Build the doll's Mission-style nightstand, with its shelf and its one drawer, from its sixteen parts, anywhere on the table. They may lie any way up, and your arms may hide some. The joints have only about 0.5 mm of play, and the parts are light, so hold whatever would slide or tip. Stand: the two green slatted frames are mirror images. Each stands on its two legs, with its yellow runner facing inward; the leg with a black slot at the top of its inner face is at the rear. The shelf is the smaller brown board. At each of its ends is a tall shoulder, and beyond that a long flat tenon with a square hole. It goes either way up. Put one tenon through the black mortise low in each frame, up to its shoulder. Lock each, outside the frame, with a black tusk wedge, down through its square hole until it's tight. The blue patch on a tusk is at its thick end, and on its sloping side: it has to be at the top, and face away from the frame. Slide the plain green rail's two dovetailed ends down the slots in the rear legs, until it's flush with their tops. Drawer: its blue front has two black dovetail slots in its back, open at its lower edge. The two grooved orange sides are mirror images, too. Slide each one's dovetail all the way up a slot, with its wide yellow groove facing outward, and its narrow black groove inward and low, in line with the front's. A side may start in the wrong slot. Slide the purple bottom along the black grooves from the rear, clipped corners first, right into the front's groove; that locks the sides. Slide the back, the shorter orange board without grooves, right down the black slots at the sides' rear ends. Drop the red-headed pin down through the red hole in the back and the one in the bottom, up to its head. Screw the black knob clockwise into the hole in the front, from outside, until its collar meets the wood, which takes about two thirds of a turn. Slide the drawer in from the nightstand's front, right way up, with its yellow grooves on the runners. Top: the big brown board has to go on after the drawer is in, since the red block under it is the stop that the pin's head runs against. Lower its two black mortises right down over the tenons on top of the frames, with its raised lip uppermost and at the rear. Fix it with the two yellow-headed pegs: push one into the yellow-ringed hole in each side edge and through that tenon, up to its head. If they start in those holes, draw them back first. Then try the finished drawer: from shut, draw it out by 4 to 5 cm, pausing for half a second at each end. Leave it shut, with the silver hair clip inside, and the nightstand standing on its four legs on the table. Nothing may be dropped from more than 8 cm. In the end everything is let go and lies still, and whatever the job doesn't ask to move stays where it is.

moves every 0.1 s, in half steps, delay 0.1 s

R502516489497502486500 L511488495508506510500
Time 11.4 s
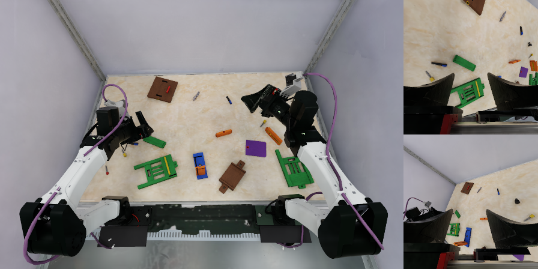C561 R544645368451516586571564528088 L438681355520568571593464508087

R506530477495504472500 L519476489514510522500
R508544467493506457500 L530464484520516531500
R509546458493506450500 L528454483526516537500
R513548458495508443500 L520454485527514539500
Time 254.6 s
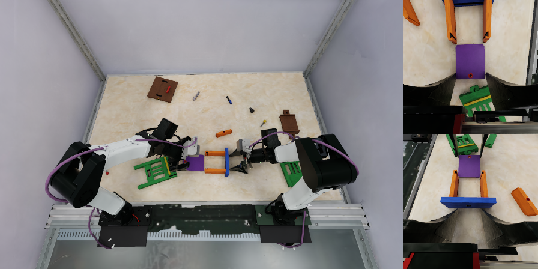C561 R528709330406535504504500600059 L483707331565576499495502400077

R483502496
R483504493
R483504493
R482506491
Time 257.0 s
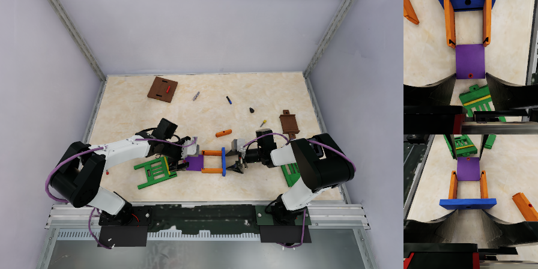C561 R523709330407535505505500600059 L482707331565576498496502400077

hold
hold
hold
hold
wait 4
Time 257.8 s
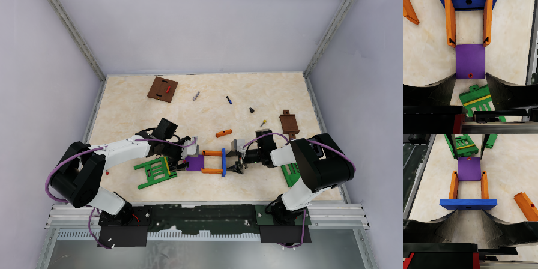C561 R523709330407535504505501600059 L482707331565576498496502400077

R501496503
R499496504
R514488504
R528480505
R537464520502502501473
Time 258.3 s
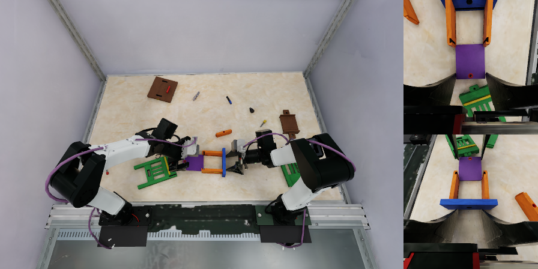C561 R523709328406535502503503600059 L483707331565576499495502400077

R544450542504504498473
R541434557495508489480 L497502498
R539430553483512482500 L493502496
R533436534470514473500 L493502496
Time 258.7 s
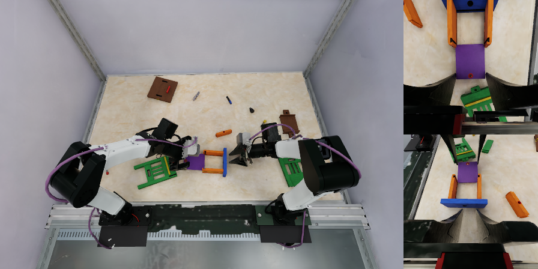C561 R528700335406534503505506600033 L483706332566575500495504400077

R532446521462518467500 L495502497
R534462513455524460500 L495502497
R534470511452528456500 L495502497
R532474510452530453500 L495502497
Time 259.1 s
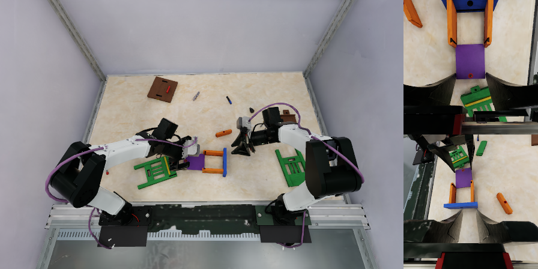C561 R529692339409541501510519598033 L483706332566575499495504400077

R531474511455532453500 L497502498
R532476514459536451500
R532480514459538451500
R531484511461540450500
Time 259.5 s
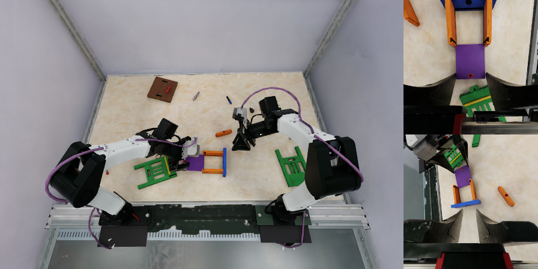C561 R529686340416554499523537590033 L483707331565576498495502400077

R532486514462540448500
R530490516465542448500
R530492516465544448500
R532494514468546447500
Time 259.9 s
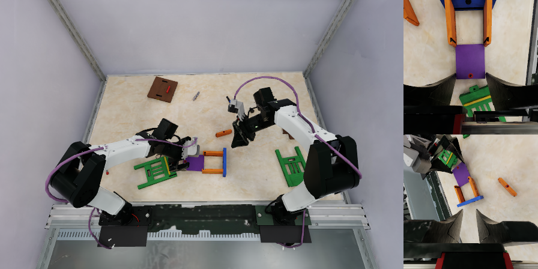C561 R529682340426567498541547579033 L483707331565576498495502400077

R532494514472548448500
R530494516476550446500
R530494516479552445500
R528496516484554446500
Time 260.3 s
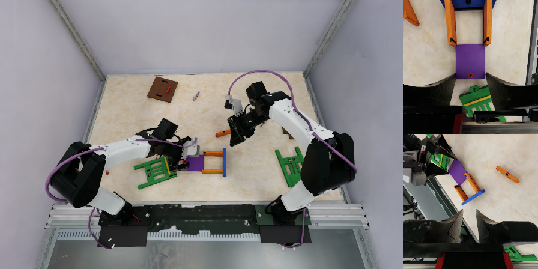C561 R528680340441580497563548561033 L483707331565576498495502400077

R529498517488554446500
R528500516491556446500
R528502519494556448500
R525504519500558447500
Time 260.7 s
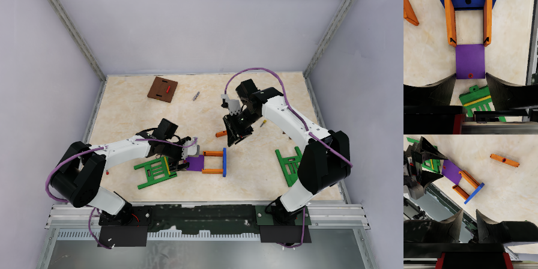C561 R527679339456590499581540543033 L483707331565576498495502400077

R524506518504560447500
R520512516508560448500
R518516517515560450500
R516528516518560452500
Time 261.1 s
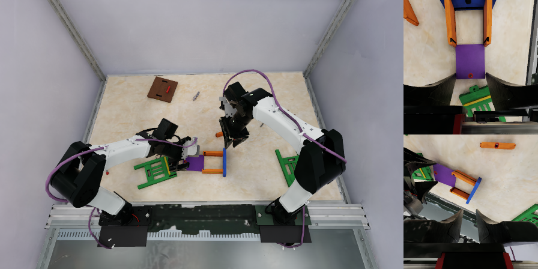C561 R525681336472596502593527527033 L483707331565576498495502400077

R514538514521558454500
R514552512521552461500
R516558516522544467500
R516552523523536472500
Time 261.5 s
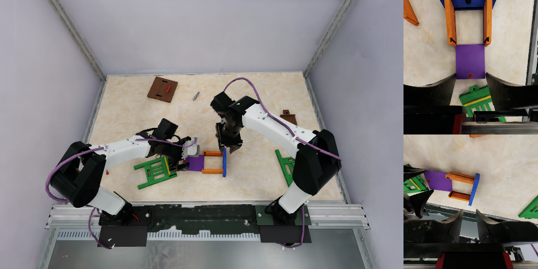C561 R522686331487599506599512510033 L483707331565576498495502400077

R514538533524528478500
R513530535524522482500
R514526533522516486500
R516524530522514486500
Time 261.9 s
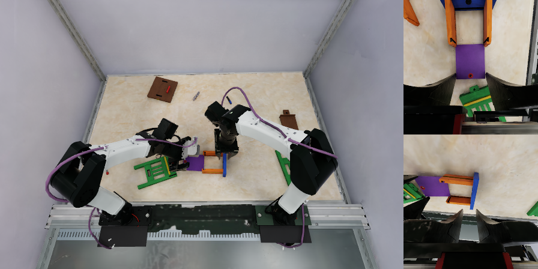C561 R520692329493599508600507501033 L483707331565576498495502400077

R516520530521512487500
R516520530519510486500
R518518531519510486500
R518520531519508486500
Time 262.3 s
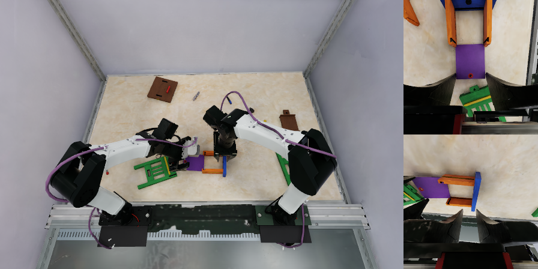C561 R519695328493599509600507499033 L483707331565576498495502400077

R520516531519508486500
R522510532519508486500
R523506534519508486500
R524504536519508486500
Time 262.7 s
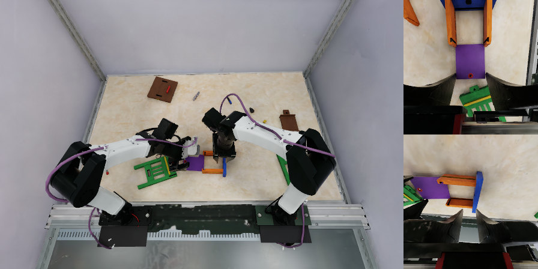C561 R518696328493599509600507499033 L483707331565576498495502400077

R524504536519508486500
R527504535519508486500
R524504533517508485500
R523502527515506488500
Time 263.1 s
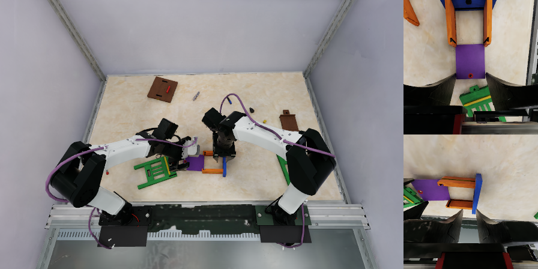C561 R519697329495599511600506499033 L483707331565576498495502400077

R519500522512506489500
R515500517508504491500
R512500511506502494500
R506500506
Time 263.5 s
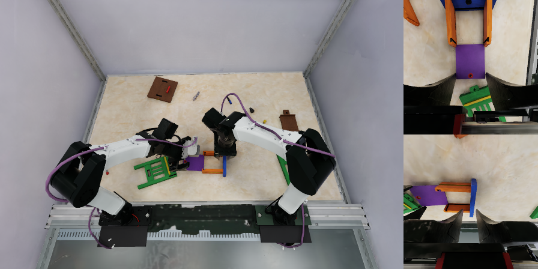C561 R521697332500599517600501497033 L483707331565576498495502400077

hold
hold
hold
hold
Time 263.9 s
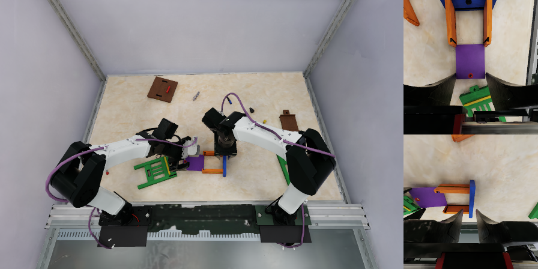C561 R521697332501598518600500497033 L483707331565576498495502400077

R501510498499502502500
R504520498
R506526499
R503518499
R499514504
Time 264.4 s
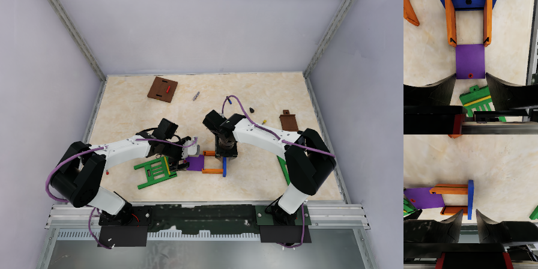C561 R523700331501598517600499496033 L483707331565576498495502400077

R498514503501502503500
R499518502
R501522498
R500520500
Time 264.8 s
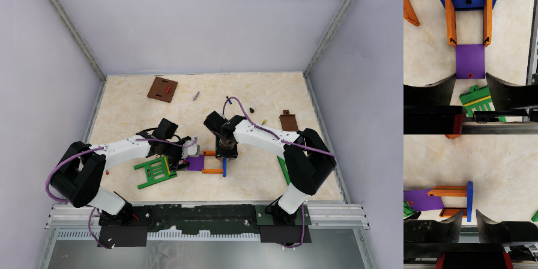C561 R523702331501598518600500496033 L483707331565576498495502400077

R499516502
R496508502
R497504501
R498504499
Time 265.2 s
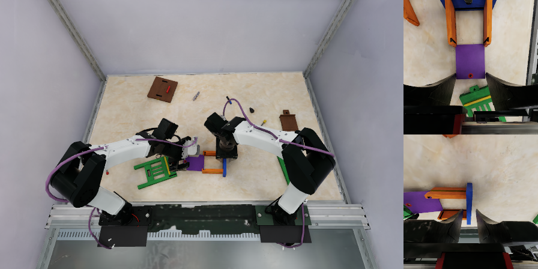C561 R523704332501598518600500495033 L483707331565576498495502400077

R498504499
R498504499
hold
hold
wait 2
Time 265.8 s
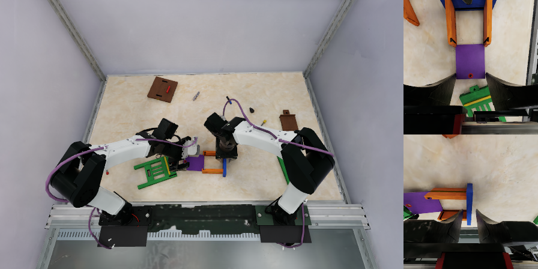C561 R523704332501598518600500495033 L483707331565576498495502400077

hold
R499500497499502502473
R499500497499502502473
R499500497499502502481
R499500497499502502494
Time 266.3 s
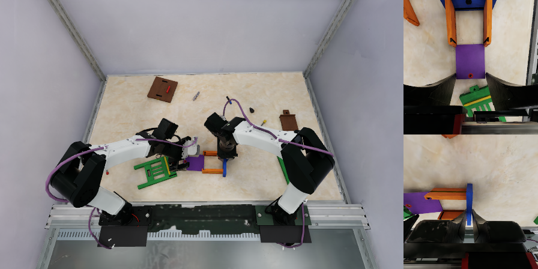C561 R523704332501598518600500495013 L483707331565576498495502400077

R499500497499500502494
R499500497500500500494
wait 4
L492500502
L483500503
L479500503
L476500500
L476500493
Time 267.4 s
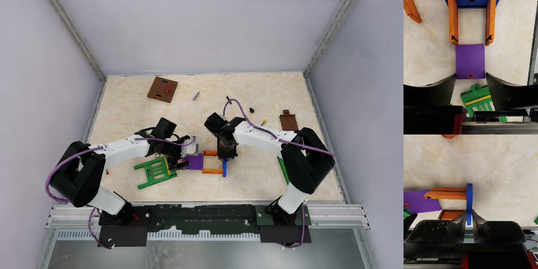C561 R523704332500598518600501495013 L481707333565576500497503400077

L475500488497506501490
R500500500498496499490 L479494481497506501490
R500500500498490499490 L486486478496506499490
R498500499498484499490 L492486476496508499490
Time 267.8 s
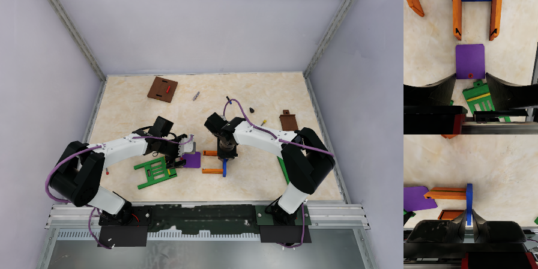C561 R523704332500598518600501494013 L479707334565576501498504400077

R498498499498480499490 L493488478496506499490
R498498499499474497490 L496490481497506498490
R497498501501472498490 L497490483497506498490
R497498501500480500490 L498490484498506496490
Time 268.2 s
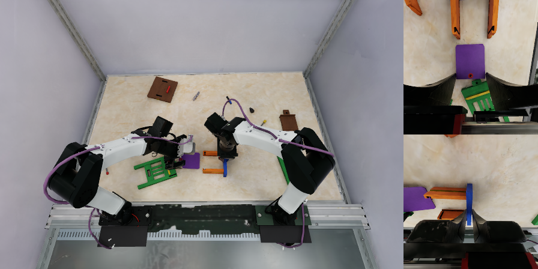C561 R523704332500598518600500500013 L478707333564577501497503400077

R499498502500488500490 L498490484498506496490
R499500502500496500490 L499490487498506496490
R499500502500500500490 L499494490
R499498502500500500515 L498500492
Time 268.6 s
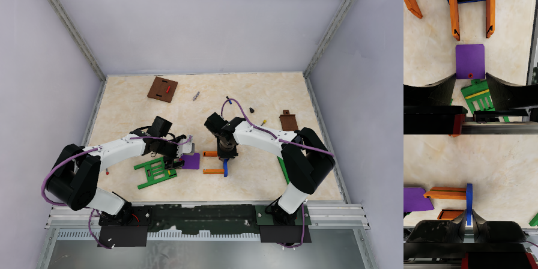C561 R523704332500598518600500501013 L478705332565576499495503400077

R499498502500500500515 L499502494
R499498502500498500514
R497496505
R496494507
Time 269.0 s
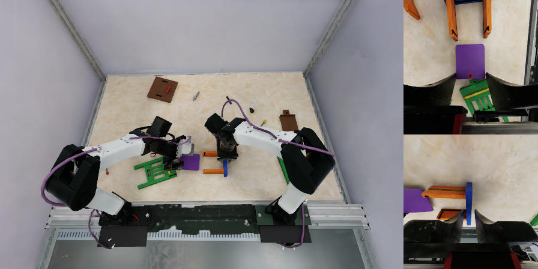C561 R523705331500599517600500501026 L478705331565576498494502400077

R496494507
R497494508
R496484507
R496474507
R497462505
R498456503
R502456501
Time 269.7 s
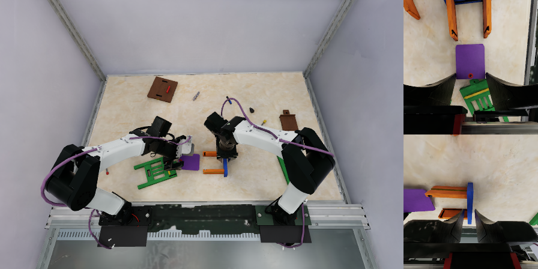C561 R523702332499599517600500501026 L478705331565576498494502400077

R503464499
R503464499
R503462499
R499458502
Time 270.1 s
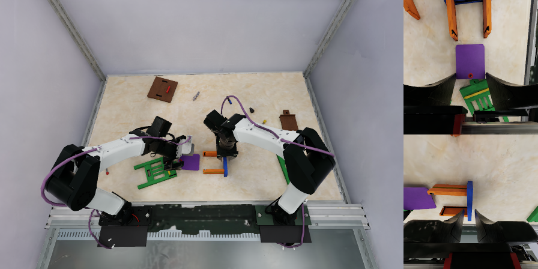C561 R523701331500599516600499501026 L478705331565576498494502400077

R498456503
R499456502
R500464500
R501470498
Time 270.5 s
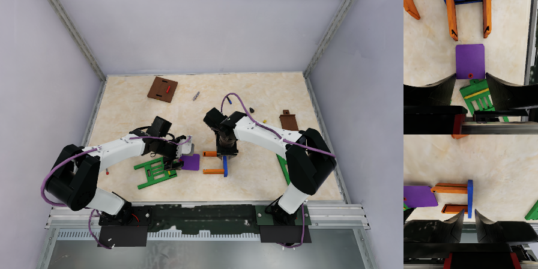C561 R523697332500599516600500501026 L478705331565576498494502400077

R500474500
R500476500
R499476502
R498476503
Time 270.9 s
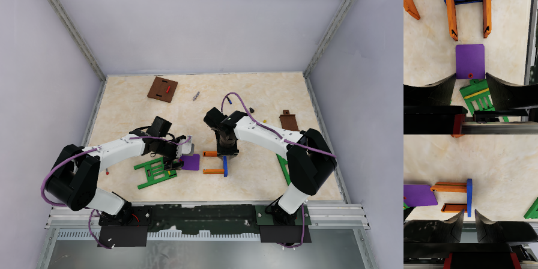C561 R523697331501599516600499501026 L478705331565576498494502400077

R498478503
R498486503
R500496500
hold
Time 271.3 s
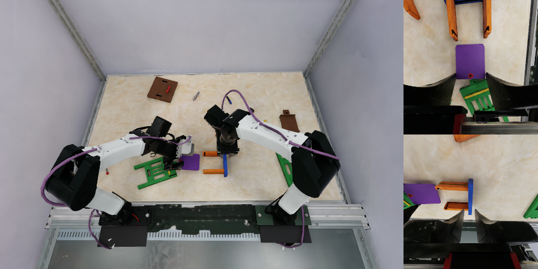C561 R523694332499598518600501501026 L478705331565576498494502400077

R501504498
hold
hold
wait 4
R501478503498500499473
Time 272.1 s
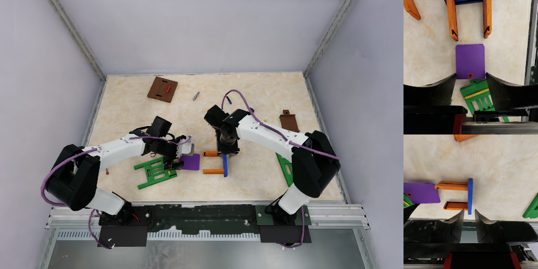C561 R523694332499598518600501502026 L478705331565576498494502400077

R500454507498502499473
R482452531491502506483
R467464550482500512500
R467490550476500510500
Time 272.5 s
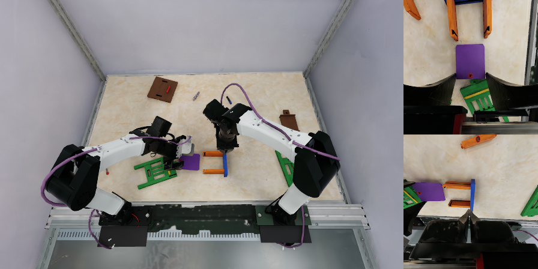C561 R520686335496598519600504502000 L478705331565576498494502400077

R467526545467500509500
R463544538465498513500
R458546537468498515500
R455556535469498518500
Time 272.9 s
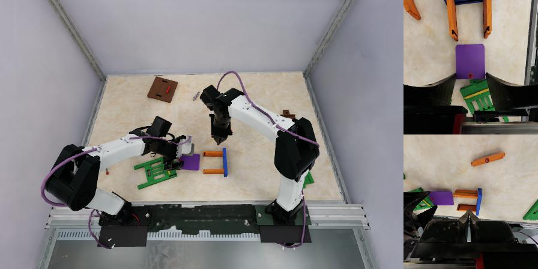C561 R514688345492599509600508500000 L478705331565576498494502400077

R453562531471498519500
R455562528472498520500
R462566518476500518500
R467560507480500515500
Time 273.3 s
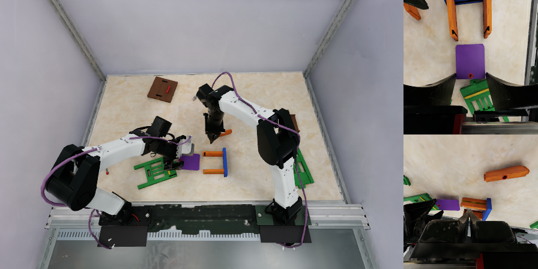C561 R508698350486599496599514500000 L478705331565576498494502400077

R470552502484502516500
R472546505487502515500
R477536506491502513500
R484532499493502510500
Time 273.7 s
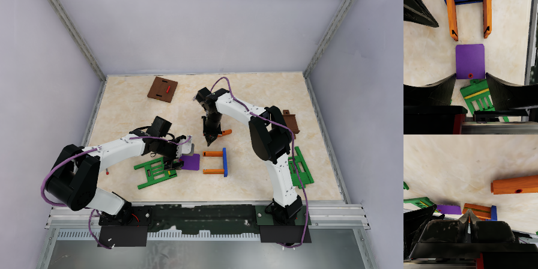C561 R505705350482598490598518499000 L478705331565576498494502400077

R490528493494502508500
R493526488496502507500
R496530481492502504500
R495526479494502506500
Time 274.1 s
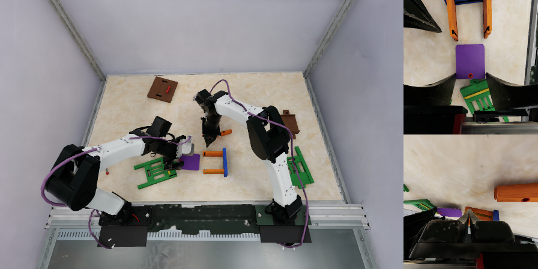C561 R504708350480597489598520499000 L478705331565576498494502400077

R492522480494502506500
R492520480496502507500
R490512483497502505500
R492506487497502505500
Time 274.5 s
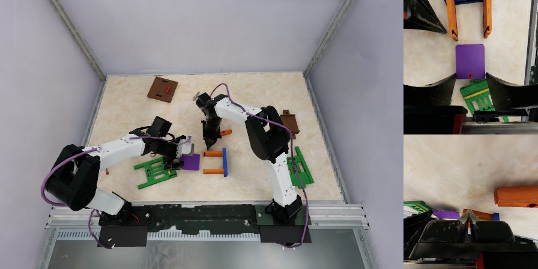C561 R504711348480597488598520499000 L478705331565576498494502400077

R491500492497504505500
R493500493497504505500
R493500493497504505500
R493498493497504505500
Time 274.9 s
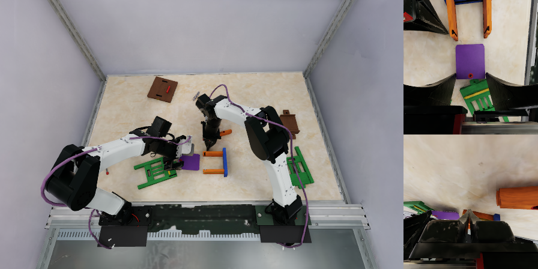C561 R504711348480597488598520500000 L478705331565576498494502400077

R494498491497504505500
R496498492497502505500
R496496495
R497492501
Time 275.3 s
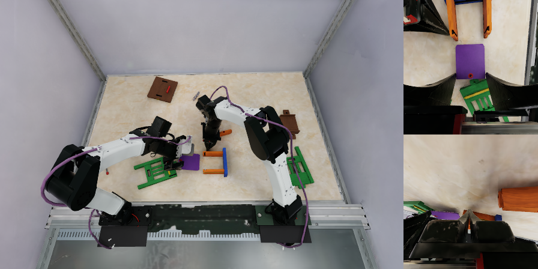C561 R504712347479597487598521498000 L478705331565576498494502400077

R498492503
R501492503
R501494503
R501496503
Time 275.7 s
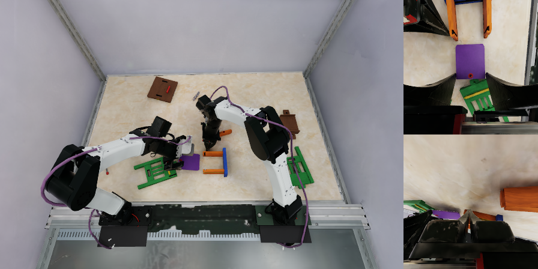C561 R503712347477597487597522498000 L478705331565576498494502400077

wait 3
R501502498
R502502497
R502502494
R501502491
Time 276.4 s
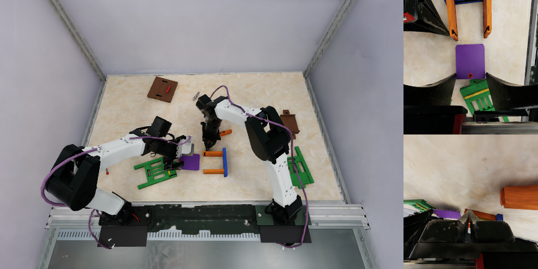C561 R503712347477597487597523498000 L478705331565576498494502400077

R501500491
R498498492
R497498491
R497498491
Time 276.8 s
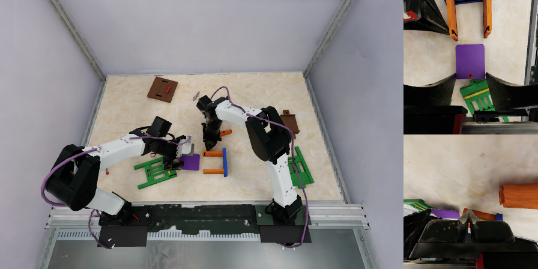C561 R504712346477597487597522498000 L478705331565576498494502400077

R498500489
R498500489
R498500492
R497500493
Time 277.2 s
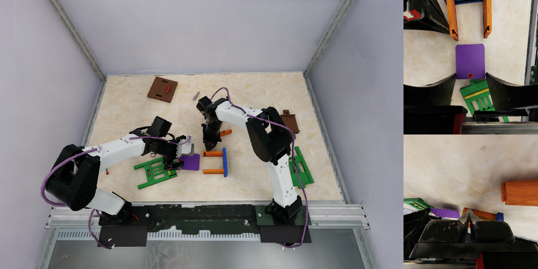C561 R504711345477597487597523498000 L478705331565576498494502400077

R498500496
R498500496
R498500496
R498500496
hold
